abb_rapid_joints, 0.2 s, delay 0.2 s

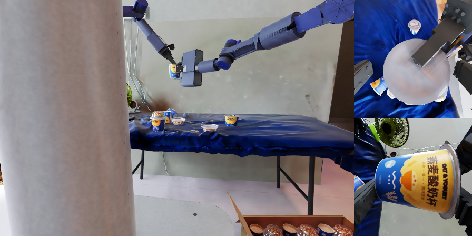R joints -37 73 49 -85 -39 -11 -28, 517 -33 266, 68 73 -6, 13 -3 99, 61. L joints -3 107 -61 -57 -44 81 50, 533 -11 310, -2 -65 -76, -100 -3 5, 81. Camera -411 -202 217, 97 18 -18, 18 -98 0
T_ROB_R: MoveAbsJ [-37.3,73.3,49.0,-85.3,-39.1,-11.1,-28.1], vmax, fine, tool0;
T_ROB_R: g_MoveTo 60.6;
T_ROB_L: MoveAbsJ [-2.8,107.0,-60.5,-56.8,-44.5,81.3,50.1], vmax, fine, tool0;
T_ROB_L: g_MoveTo 80.8;

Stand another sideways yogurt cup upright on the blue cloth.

T_ROB_R: g_MoveTo 56.3;
T_ROB_L: MoveAbsJ [-2.9,107.4,-60.3,-55.5,-44.3,80.4,50.3], vmax, fine, tool0;
T_ROB_L: g_MoveTo 81.9;
